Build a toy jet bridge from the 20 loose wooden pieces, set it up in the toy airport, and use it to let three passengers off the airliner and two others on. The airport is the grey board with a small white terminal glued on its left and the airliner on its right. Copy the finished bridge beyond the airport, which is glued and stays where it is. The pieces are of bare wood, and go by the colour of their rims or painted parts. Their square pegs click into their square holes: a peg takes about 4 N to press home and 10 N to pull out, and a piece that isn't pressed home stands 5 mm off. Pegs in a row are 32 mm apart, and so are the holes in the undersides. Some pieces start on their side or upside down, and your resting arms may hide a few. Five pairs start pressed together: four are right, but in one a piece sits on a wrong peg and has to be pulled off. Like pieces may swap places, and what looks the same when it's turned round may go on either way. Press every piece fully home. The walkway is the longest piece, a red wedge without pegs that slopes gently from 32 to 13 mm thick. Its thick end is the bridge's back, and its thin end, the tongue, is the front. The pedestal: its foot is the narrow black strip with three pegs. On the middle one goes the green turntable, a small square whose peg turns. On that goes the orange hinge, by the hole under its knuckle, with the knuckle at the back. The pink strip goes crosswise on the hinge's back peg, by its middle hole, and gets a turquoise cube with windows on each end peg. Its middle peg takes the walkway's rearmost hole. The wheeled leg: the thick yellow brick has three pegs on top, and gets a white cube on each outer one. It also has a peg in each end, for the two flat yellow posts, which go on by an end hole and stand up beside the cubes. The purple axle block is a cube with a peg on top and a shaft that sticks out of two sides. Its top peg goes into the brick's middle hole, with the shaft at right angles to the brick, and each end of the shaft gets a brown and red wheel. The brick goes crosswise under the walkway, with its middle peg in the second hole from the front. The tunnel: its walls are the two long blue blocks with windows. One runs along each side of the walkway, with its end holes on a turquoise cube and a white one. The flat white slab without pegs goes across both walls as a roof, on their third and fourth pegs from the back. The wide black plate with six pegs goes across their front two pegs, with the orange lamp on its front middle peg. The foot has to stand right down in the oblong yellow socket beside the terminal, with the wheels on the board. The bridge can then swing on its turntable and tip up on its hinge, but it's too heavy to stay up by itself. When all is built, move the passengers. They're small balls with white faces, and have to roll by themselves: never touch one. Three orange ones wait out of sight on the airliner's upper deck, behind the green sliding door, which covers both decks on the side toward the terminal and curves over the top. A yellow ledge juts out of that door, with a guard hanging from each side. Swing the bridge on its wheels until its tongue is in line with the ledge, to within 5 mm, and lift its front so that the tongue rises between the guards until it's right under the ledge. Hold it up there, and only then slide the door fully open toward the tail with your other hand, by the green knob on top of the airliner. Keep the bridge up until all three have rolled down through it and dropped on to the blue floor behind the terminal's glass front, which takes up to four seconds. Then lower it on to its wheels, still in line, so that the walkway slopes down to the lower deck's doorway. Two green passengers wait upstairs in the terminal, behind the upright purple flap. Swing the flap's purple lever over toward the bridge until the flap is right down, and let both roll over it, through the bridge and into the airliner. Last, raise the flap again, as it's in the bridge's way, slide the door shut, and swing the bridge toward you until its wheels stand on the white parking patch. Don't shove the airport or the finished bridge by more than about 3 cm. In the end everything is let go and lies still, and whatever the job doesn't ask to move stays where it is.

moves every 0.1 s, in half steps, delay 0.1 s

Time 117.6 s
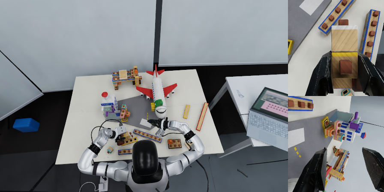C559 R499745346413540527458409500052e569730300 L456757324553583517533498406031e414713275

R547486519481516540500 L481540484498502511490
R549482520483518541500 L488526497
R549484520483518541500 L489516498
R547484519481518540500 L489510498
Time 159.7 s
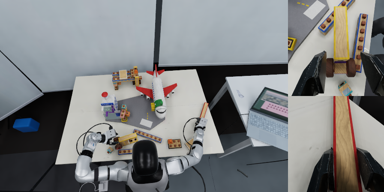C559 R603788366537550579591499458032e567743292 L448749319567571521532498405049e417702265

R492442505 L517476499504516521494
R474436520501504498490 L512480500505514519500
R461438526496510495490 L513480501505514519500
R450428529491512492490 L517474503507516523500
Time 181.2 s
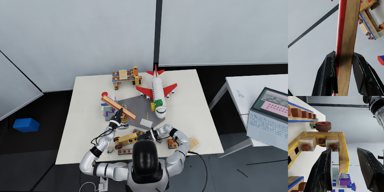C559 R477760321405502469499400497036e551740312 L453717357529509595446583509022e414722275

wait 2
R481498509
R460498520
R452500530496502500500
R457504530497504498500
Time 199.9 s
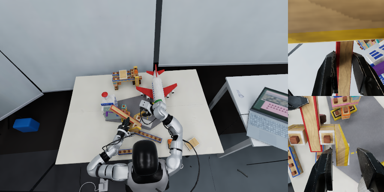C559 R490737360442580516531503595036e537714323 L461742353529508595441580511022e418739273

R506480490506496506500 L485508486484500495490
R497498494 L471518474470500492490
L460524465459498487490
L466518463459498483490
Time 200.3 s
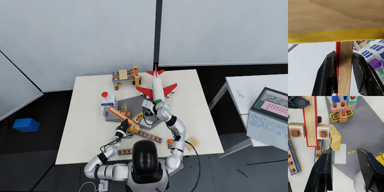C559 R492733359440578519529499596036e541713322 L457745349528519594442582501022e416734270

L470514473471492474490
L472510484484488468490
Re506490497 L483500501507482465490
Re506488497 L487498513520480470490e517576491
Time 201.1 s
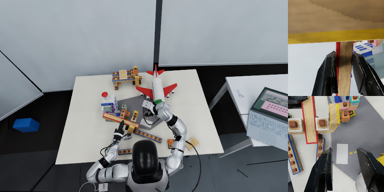C559 R491733358439577517528501596036e542712322 L453747348516510598474596495022e420743266

L556542519511476493490
L565542527505486496490
L568542531499494497490
L564534545498506492490
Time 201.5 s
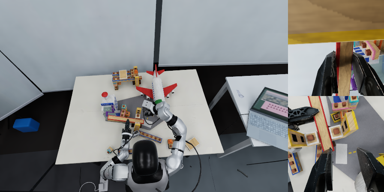C559 R491733358439577518529500596036e542712322 L462753353502502600482598499022e433758273

L556524554499514490490
L551518558499520486490
L540516542498518487490
L532518533499516490490
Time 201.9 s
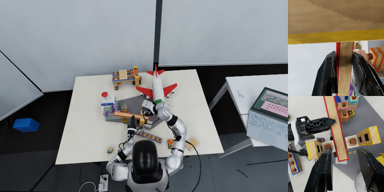C559 R492733358439577518529500596036e542712322 L470756362507501600488599500022e440761280

L529516529501514491490
Re506488497 L528514528502512492490
Re506488497 L528510524501512494490
R498502496 L525508517501510494490
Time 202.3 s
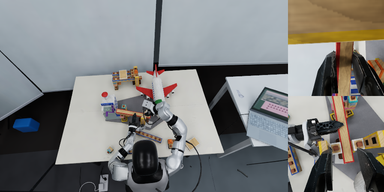C559 R492733358439577519529500596036e543711322 L472759367512501599493600500022e442760284

R497504498 L523506516501510494490
R500502500 L522502511500508496490
L518504508501506498490
L518506506503506499490
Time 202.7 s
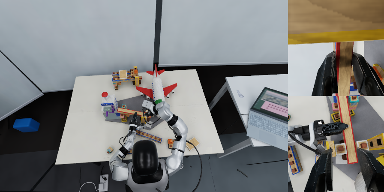C559 R491733358439577518529500596036e543710321 L474761370514501599495600500022e444760285

L518510506503506499490
L519506504501506498490
L518500501502506497490
L519494500504506498490
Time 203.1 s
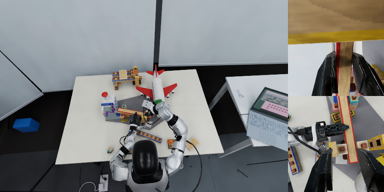C559 R491733358439577518529500596036e543710321 L474763371514501599495600500022e444760286

L517494499504506498490
L517494499501506498490
L517494499501506498490
L514496499
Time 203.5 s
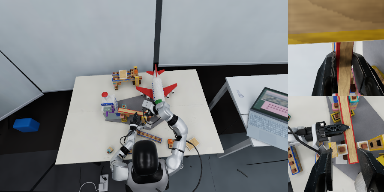C559 R491733358439577518529500596036e543710321 L474763371515500599495600500022e445760286

L513496498
L510496499
L505496499
hold
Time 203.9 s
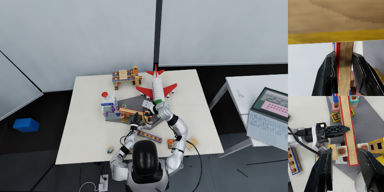C559 R491733358439577518529500596036e543710321 L476762371516500599496600501022e445760286

hold
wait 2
R471504490501496503500
R442506480501494505500
R425506474500492507500
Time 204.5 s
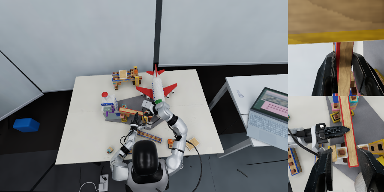C559 R489734358439577518528500596036e542711322 L476762371517500599496600501022e445760286

R420504471501490510500
R422504475501490510500
R426504475501492510500
R449500484503494506500
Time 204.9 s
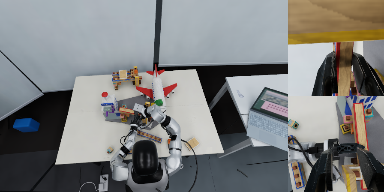C559 R475735353434574514522501598036e533715324 L476762371517500599496600501022e445760286

R460500488501496505500
R464500490e484498500
R462502486500496504500e481498500
R467500485500494504500
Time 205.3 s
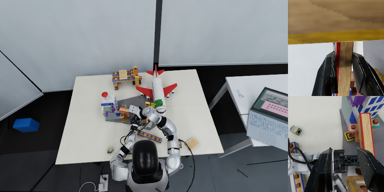C559 R468736351432572514521500598036e528716324 L476762371517500599496600501022e445760286

R470502484501494503500
R474502489
R478500489501496503500
R480498491
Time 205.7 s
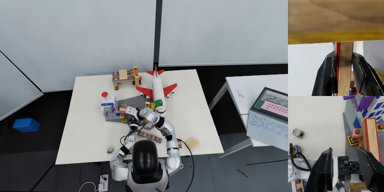C559 R464737349431572512518501598036e526716324 L476762371517500599496600501022e445760286

R479496492
R479498492501496503500e496492500
R485496494e500490500
R491498492
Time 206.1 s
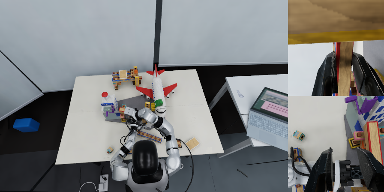C559 R461737349430571512518501598036e524716324 L476762371517500599496600501022e445760286

R494500494
R498498496
R499498497
R498496496
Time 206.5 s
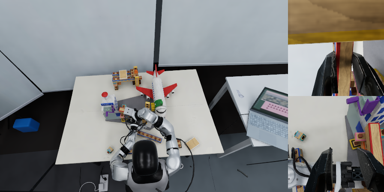C559 R461737348430570511517501599036e525716324 L476762371517500599496600501022e445760286

R498496496
R498498496
hold
hold
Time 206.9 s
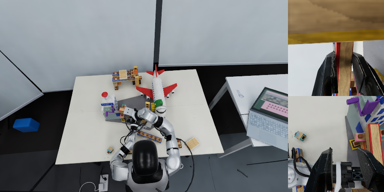C559 R460737348430570511517501599036e525716324 L476762371517500599496600501022e445760286

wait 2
L503500502
L507500504
L510500506
L511502509499498502490
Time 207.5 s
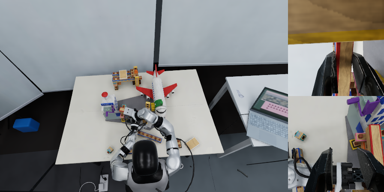C559 R460737348430570511516500599036e525716324 L477762371517500599497600501022e445761286

L506506506
L502510504
L498510503
L499510502
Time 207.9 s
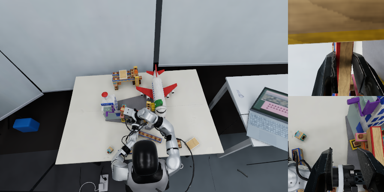C559 R460737348430570511516500599036e524716324 L478763372516501599496600500022e447761287

L499508502
L502508501
L500510500
L500510500
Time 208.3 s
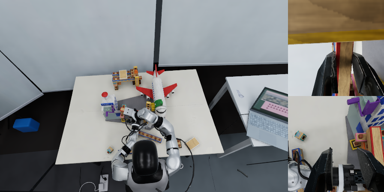C559 R460737348430570511516500599036e524716324 L478764372516500599496600501022e447761287

L500510500
L500514500
L500512500
L500508500
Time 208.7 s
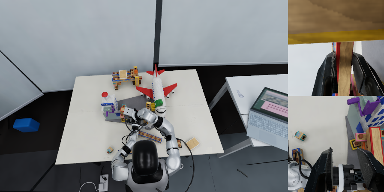C559 R460737348430570511516501599036e524716324 L478765372516500599496600501022e447761287

L500506500
L500506500
L500506500
L500506500
hold
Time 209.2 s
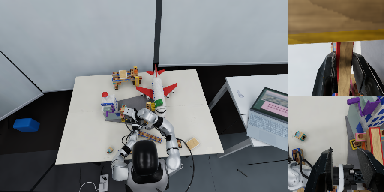C559 R460737348430570511516501599036e524716324 L478765372516500599496600501022e447761287

hold
hold
hold
L498518496492498498490
L496536495485498498490
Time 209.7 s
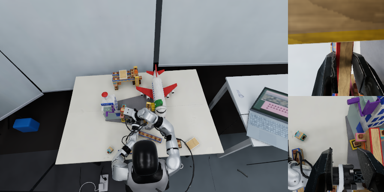C559 R460737348430570511516501599036e524716324 L478766372516500599496600500022e448761287

L494546494480498498490
L492554493476498497490
L492558490476498497490
L492556490475498499490
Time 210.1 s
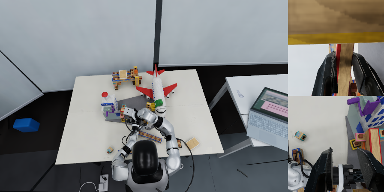C559 R460737348430570511516501599036e524716324 L478767372516502599497600499022e448761287

L490560489474498501490
L491566488472498500490
L491570488469498501490
L489576487469496501490
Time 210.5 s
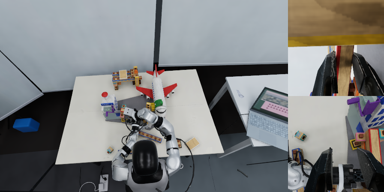C559 R460737348430570511516501599036e524716324 L478767372516503599498600498022e448761287

L489580484467496501490
L487584483465496500490
L487582483466498503490
L487582483466498503490
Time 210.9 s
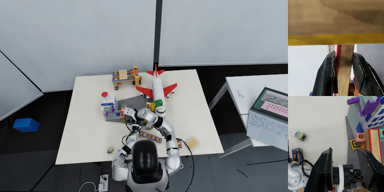C559 R460737348430570511516501599036e524716324 L478767372516502599499600498022e448761287

L488582481467498501490
L490582482467498501490
L490582482467498501490
L490582482466496503490
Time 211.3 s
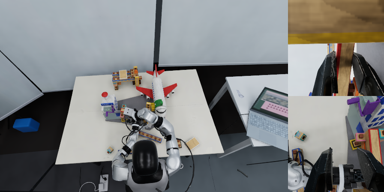C559 R460737348430570511516501599036e524716324 L478767372516502599500600498022e448761287

L488582481466496503490
L487582483466496503490
L488582481467498504490
L488582481467498504490
L491556488477498503490
L495532492487498502490
L499510497496500500490
L501488503504500500490
L501492503503500499521
L499496502500500500521
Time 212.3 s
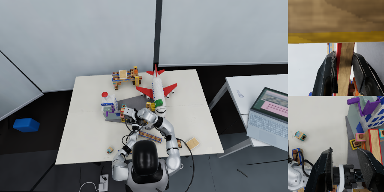C559 R460737348430570511516501599036e524716324 L478767372516502599500600498024e448761287

L499498502500500500516
hold
hold
L497504501
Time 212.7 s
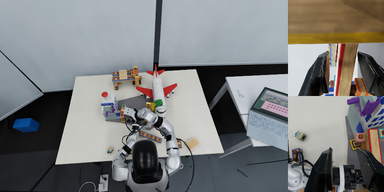C559 R460737348430570511516501599036e524716324 L478766372516501599501600499041e448761287

L497504501
hold
hold
hold
hold
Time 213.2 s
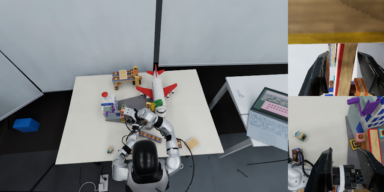C559 R460737348430570511516501599036e524716324 L478766372516502599501600498041e448761287

L497492477
L494484452
L484474433497502494500
L477472426493502484500
L483476446495502485500
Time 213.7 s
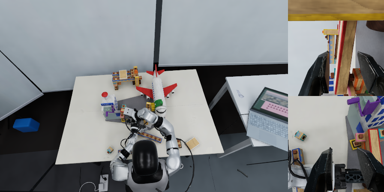C559 R460737348430570511516501599036e524716324 L476765364516505599502600495041e444762281

L474480454491502476500
L462488454485504470500
L452494444479506464510
L455488443480506460510
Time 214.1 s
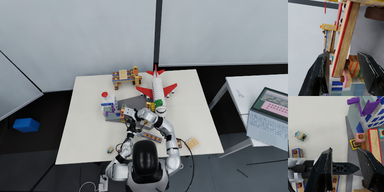C559 R460737348430570511516501599036e524716324 L470763355518510598515598488043e438761272

L455490443480506460506
L455490443481506458500
L455492443482506459500
L454492445482506459500
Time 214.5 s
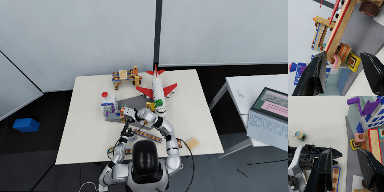C559 R460737348430570511516501599036e524716324 L462763345523518596536590474050e431756260

L451494445482506459500
L451494445482504459500
L451496445480504460500
L447502445479504462500
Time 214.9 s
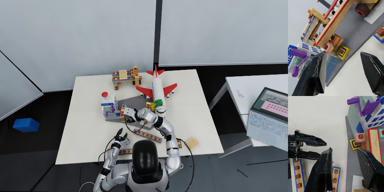C559 R460737348430570511516501599036e524716324 L454763335531523592554575463050e428749248

L447504445480504460500
L444506446481504461500
L442506445481502461500
L440508444479502462500
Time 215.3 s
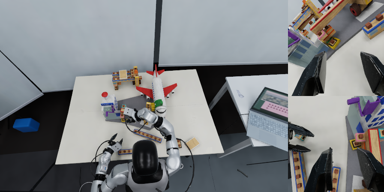C559 R460737348430570511516501599036e524716324 L445765326539527588568556452050e427743240

L440512441479502462500
L439514443479502462500
L435518441479500462500
L439518443477500463500
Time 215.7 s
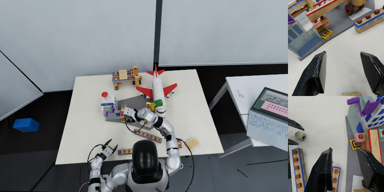C559 R460737348430570511516501599036e524716324 L437767316549528583576534444050e427739237

L451514457485498475500
L456512465487496478500
L461512468488496481500
L461512468486496480500
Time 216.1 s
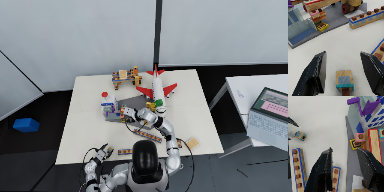C559 R460737348430570511516501599036e524716324 L431769310555527579578516440050e427739238

L467512469487496483500
L473508475490496489500
L478512482491496492500
L482516487492496493500
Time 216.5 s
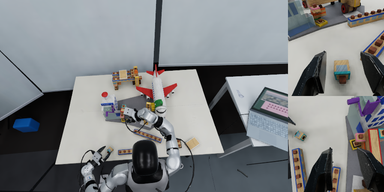C559 R460737348430570511516501599036e524716324 L428771306557526578579507439050e427739238

L483520490491496492500
L484520488491496492500
L485522486491496492500
L485516486492494493500
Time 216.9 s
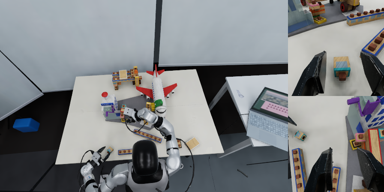C559 R460737348430570511516501599036e524716324 L427773306559525577579503438050e426741240

L487512487493494496500
L487506490495494497500
L489504491495494497500
L489504491497494498500
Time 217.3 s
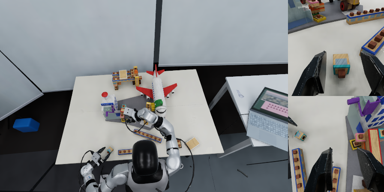C559 R460737348430570511516501599036e524716324 L426774305560525576579500438050e426742241

L489504491496494500500
L490502494
L493500496
L494498499
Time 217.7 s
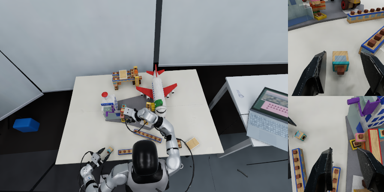C559 R460737348430570511516501599036e524716324 L426775304558526577580499440050e426741240

L496500500
hold
hold
hold
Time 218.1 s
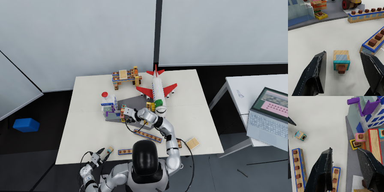C559 R460737348430570511516501599036e524716324 L425775304558526577580499440050e427742240

hold
L507518509
L513538517
L521550519
L523552516
L519542511
